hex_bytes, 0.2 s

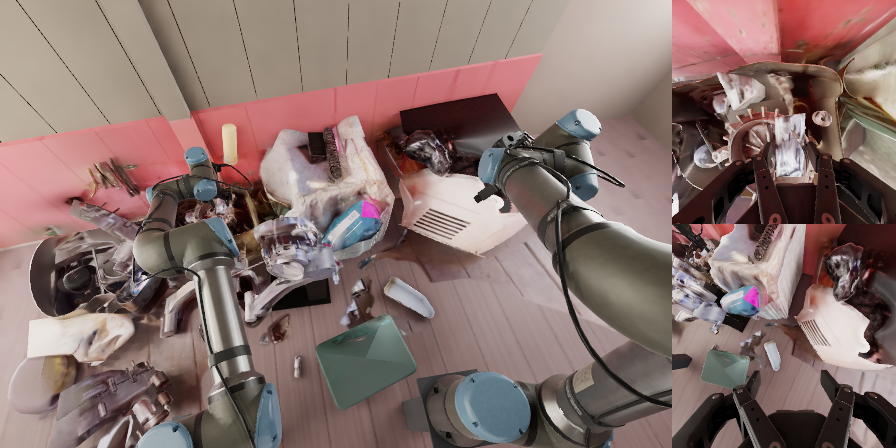R 442 755 573, -24 96 16, 80 10 59, 88. L -506 1148 813, -1 100 3, 98 0 18, 56. Camera 1387, 0 85 53, 100 0 0

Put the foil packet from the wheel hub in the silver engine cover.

8008008008008008000007FF807810800800800588
